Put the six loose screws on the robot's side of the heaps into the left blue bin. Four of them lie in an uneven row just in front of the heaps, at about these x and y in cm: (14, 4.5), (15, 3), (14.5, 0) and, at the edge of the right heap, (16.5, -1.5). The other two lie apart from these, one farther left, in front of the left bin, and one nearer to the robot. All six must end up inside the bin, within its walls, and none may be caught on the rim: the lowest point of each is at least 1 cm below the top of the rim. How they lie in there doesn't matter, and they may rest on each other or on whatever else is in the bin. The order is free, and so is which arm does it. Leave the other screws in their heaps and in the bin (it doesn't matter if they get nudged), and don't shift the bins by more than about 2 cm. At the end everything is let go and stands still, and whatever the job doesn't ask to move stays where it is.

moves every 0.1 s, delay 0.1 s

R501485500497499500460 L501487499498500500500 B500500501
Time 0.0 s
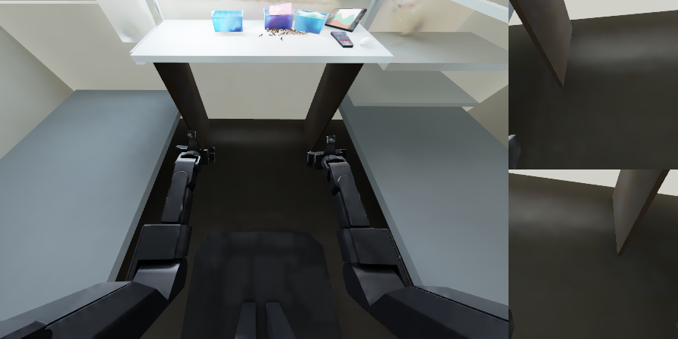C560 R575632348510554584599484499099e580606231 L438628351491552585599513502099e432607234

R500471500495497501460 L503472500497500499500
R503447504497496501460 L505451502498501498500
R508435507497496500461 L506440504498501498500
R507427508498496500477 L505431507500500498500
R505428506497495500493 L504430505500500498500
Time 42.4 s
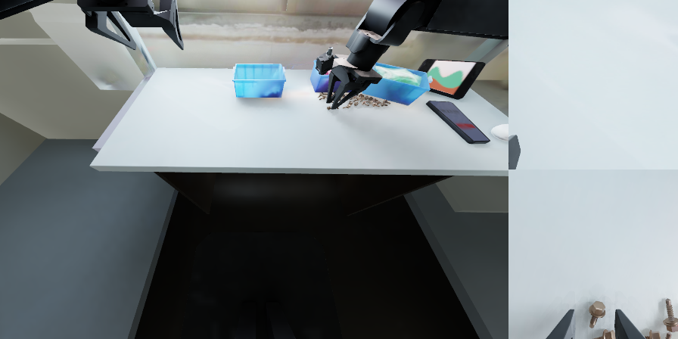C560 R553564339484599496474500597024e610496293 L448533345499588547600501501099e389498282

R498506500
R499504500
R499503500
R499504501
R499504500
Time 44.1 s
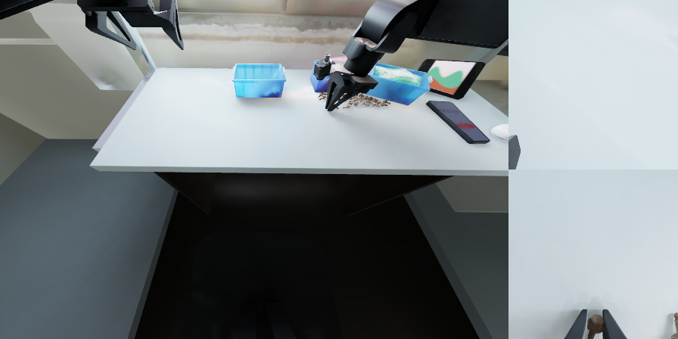C560 R553564338483598494474502597009e609496294 L448533345499588547600501501099e389498282

R481448516502504499492
R471456520502506498492
R468464522502507498492
R469474521502506498492
R470479522502506498492
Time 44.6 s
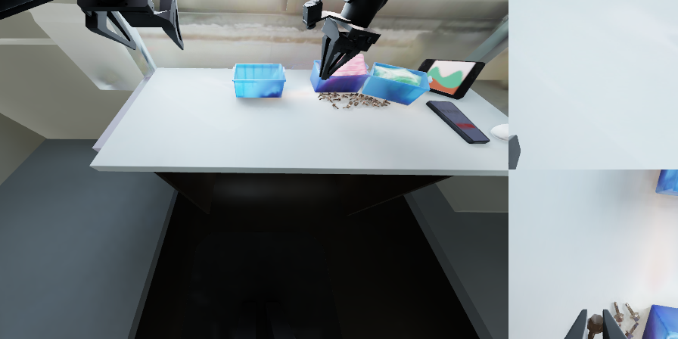C560 R539546346482598496484501599009e597483297 L448533345499588547600501501099e389498282

R473483518501505499492
R473487519502505499492
R470489520502506499492
R472492518501505499492
R470499517501504499492
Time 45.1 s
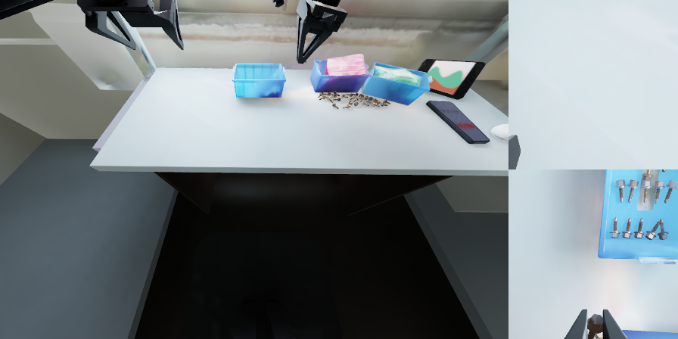C560 R524542353482598498493500600009e583481302 L448533345499588547600501501099e389498282

R471503519501506499492
R472508516500505499492
R473515514500504499492
R475519515500506499492
R479519513500505499492
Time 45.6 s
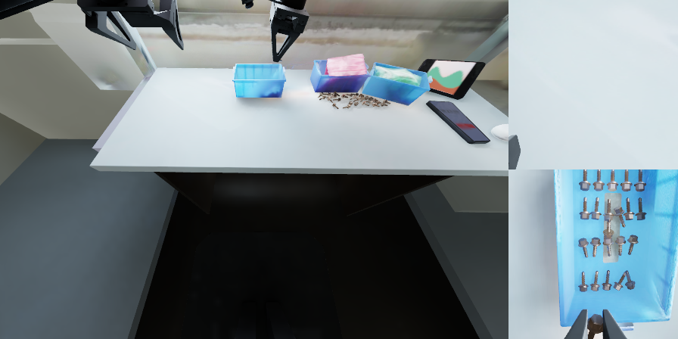C560 R511547361481598501503500600009e570484307 L448533345499588547600501501099e389498282

R484520509500503499492
R491518508500503499492
R495516506500503499492
R495514505
R495507502
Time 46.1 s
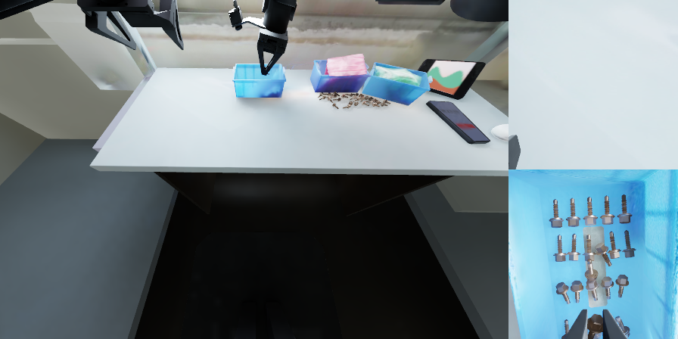C560 R506557364481598500508501600009e564490310 L448533345499588547600501501099e389498282

R496506502e497506502
R498506502e499506502
R495506500
R496503501
R496501502
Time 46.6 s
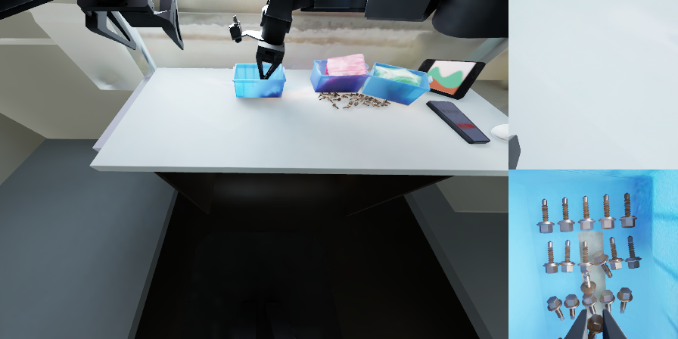C560 R506561364483598500508501600009e563493311 L448533345499588547600501501099e389498282

R496503501
R496501501501500500518
R496497500501500499518
R496495499501499499515
R496494500
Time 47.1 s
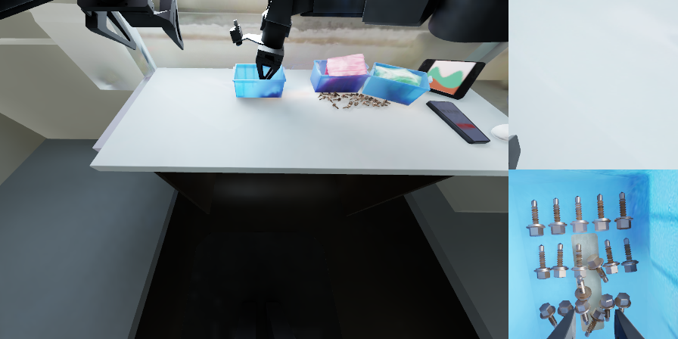C560 R506563365482598501509501600025e563494311 L448533345499588547600501501099e389498282

R495495499
R495495500
R496494499
R497496499
R499496500
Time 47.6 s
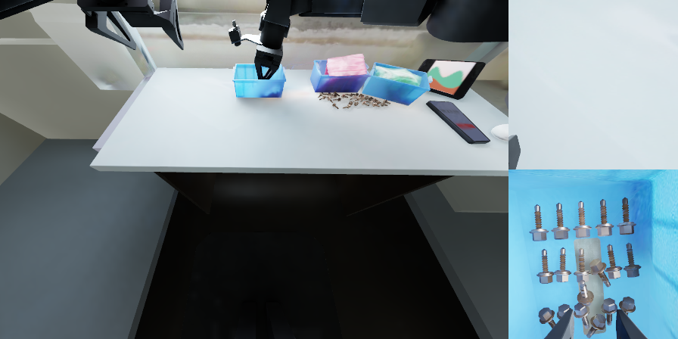C560 R505563364483598501509501600025e562494311 L448533345499588547600501501099e389498282

R499496500
R499497500
R499498500
hold
hold
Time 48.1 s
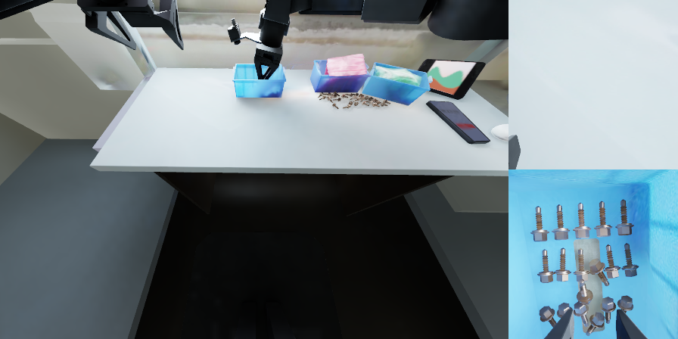C560 R505562365483598501509500600025e563492311 L448533345499588547600501501099e389498282

R503483498
R507467497
R521457494500496502500
R535458491501493502500
R545472491500495502500
R541482489499495502500
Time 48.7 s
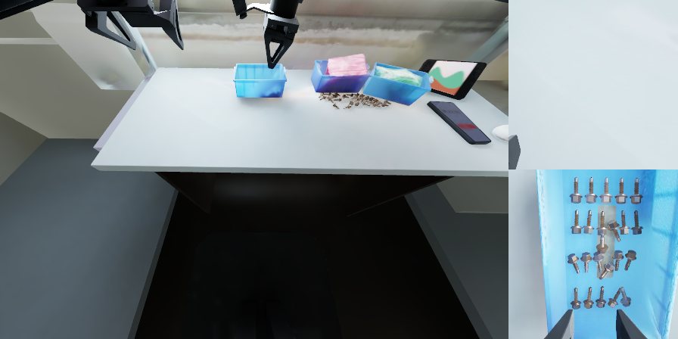C560 R515546360484599500498499600025e570485307 L448533345499588547600501501099e389498282

R534489488499494502500
R534492487500494502500
R537493488500494501500e531492487
R539495488500494501500e530494486
R540500489500495500500
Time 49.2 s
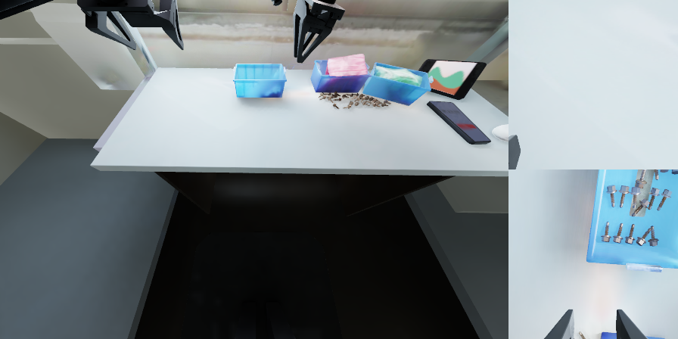C560 R530542354482598498484500599025e585482302 L448533345499588547600501501099e389498282

R542506487499495500500
R541507487499495500500
R538509487499495501500
R536510487500494501500
R535513487499495502500
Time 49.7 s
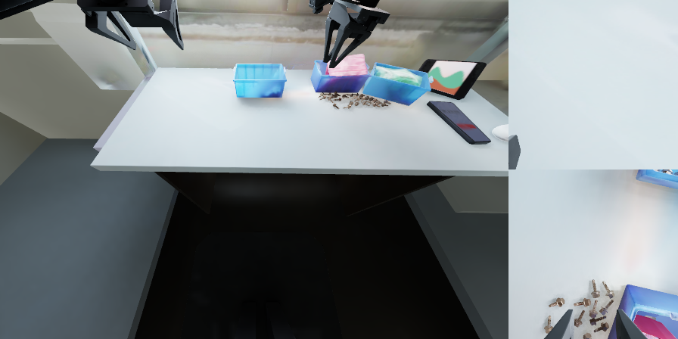C560 R548543348485599497471499596025e598484296 L448533345499588547600501501099e389498282

R534519486498495502500
R533522487499494502500
R528521487498495502500
R521520490498497502500
R516518494499497501500
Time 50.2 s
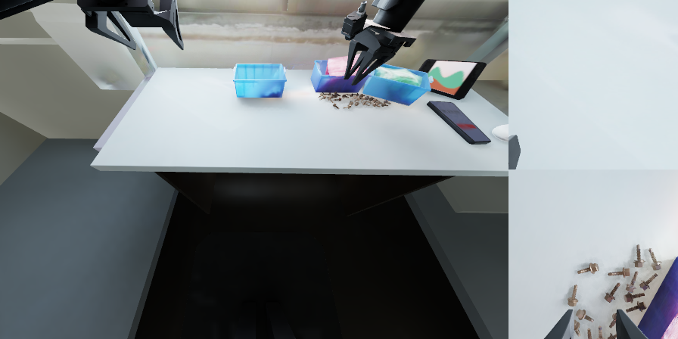C560 R562552343486599494461500592025e609492293 L448533345499588547600501501099e389498282

R512517494499498502500
R512515495499499501500
R511511496
R508509497
R507510498
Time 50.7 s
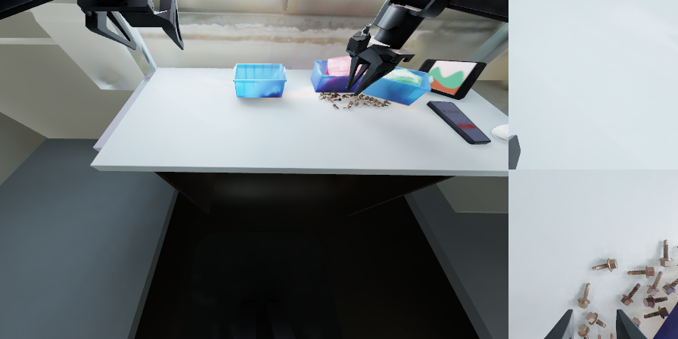C560 R564556342485599493457499590025e612498292 L448533345499588547600501501099e389498282

R508512497
R508513497
R508512497
R507510498
R506507498
